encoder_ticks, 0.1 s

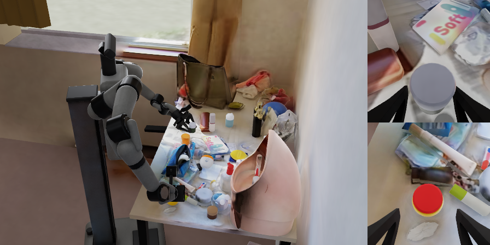R joints -38 92 -85 -94 21 -41 -34, 210 -308 84, 12 70 -70, 99 -16 1, 65. L joints 23 75 -11 -113 38 -12 -19, 380 244 18, 66 -59 -47, -67 -74 0, 52. Camera 97 -1530 1287, 11 82 -56, 99 -13 0
1619,3095,1081,982,2291,1583,1661,65,2314,2902,1918,760,2481,1908,1831,52

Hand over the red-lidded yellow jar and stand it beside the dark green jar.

1624,3079,1079,978,2283,1599,1675,65,2314,2905,1918,756,2484,1905,1832,53
